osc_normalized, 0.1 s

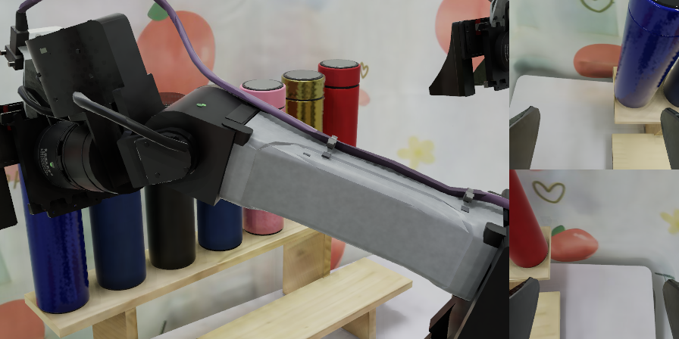R 313 -295 379, 97 1 -25, 2 -100 0, 86. L 291 346 371, 96 8 -26, 8 -100 1, 84. Camera -326 531 631, 76 -54 -36, -58 -81 0

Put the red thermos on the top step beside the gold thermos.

[0.001, 0.003, 0.002, 0.000, 0.000, 0.000, -0.99, 0.000, 0.000, 0.000, 0.000, 0.000, 0.000, -0.93]
